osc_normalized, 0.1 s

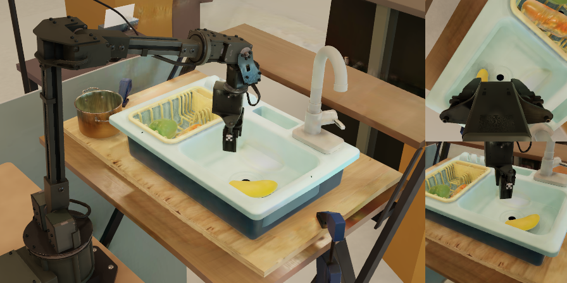R 312 -34 122, -2 3 -100, 77 64 1, 45. Camera -275 -656 665, 55 63 -54, 76 -65 1

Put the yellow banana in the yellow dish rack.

[0.003, -0.047, -0.023, -0.002, -0.014, 0.116, -0.60]
